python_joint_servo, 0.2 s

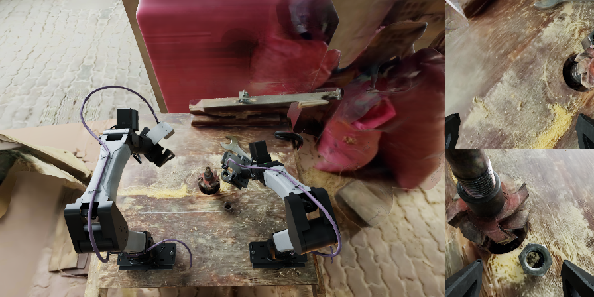R joints 14 85 39 -15 -35 -47, 282 -62 101, 25 65 -71, 94 -34 2, 61. L joints 3 85 70 -53 26 45, 337 174 203, 36 -42 -83, -74 -67 2, 90. Camera -101 -26 977, 49 -1 -87, -2 -100 1
right.servo_j([0.242, 1.475, 0.687, -0.270, -0.611, -0.824])
right.gripper.move(0.061)
left.servo_j([0.052, 1.485, 1.220, -0.921, 0.456, 0.789])
left.gripper.move(0.090)

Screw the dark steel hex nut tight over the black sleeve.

right.servo_j([0.215, 1.671, 0.872, -0.511, -0.682, -1.155])
right.gripper.move(0.060)
